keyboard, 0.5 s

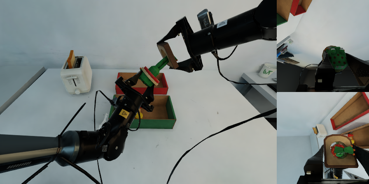R 97 158 347, -65 56 51, 54 82 -20, 82. L 27 233 313, 43 -20 88, -70 -69 19, 52. Camera 512, 1 68 73, 100 -2 0

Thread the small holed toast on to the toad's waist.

R> a9 f20 s7 i1 q3 l7 x11 L> d1 f1 x40
